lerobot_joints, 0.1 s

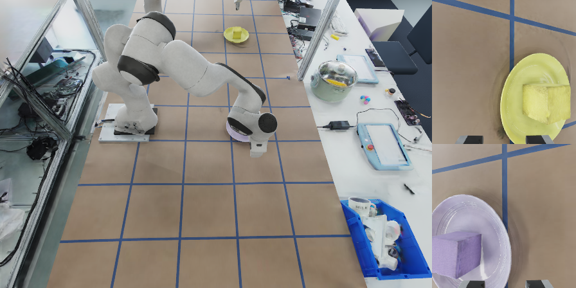R joints -58 34 36 -115 4 133 18, 544 -546 128, 0 42 -91, -1 -91 -42, 27. L joints 27 33 -1 -106 -30 120 91, 560 563 129, -1 -50 -87, 0 -87 50, 28. Camera 335 -1138 1010, 4 53 -85, 100 -3 3
{"right_j1.pos": -58.3, "right_j2.pos": 34.1, "right_j3.pos": 36.3, "right_j4.pos": -115.1, "right_j5.pos": 4.1, "right_j6.pos": 132.8, "right_j7.pos": 17.7, "right_grip.pos": 35, "left_j1.pos": 26.7, "left_j2.pos": 32.5, "left_j3.pos": -1.3, "left_j4.pos": -105.9, "left_j5.pos": -30.4, "left_j6.pos": 120.3, "left_j7.pos": 90.6, "left_grip.pos": 36}

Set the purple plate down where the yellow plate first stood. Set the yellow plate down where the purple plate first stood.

{"right_j1.pos": -58.3, "right_j2.pos": 34.3, "right_j3.pos": 36.3, "right_j4.pos": -114.8, "right_j5.pos": 4.1, "right_j6.pos": 132.6, "right_j7.pos": 17.7, "right_grip.pos": 36, "left_j1.pos": 26.7, "left_j2.pos": 32.9, "left_j3.pos": -1.3, "left_j4.pos": -105.6, "left_j5.pos": -30.4, "left_j6.pos": 120.3, "left_j7.pos": 90.7, "left_grip.pos": 36}
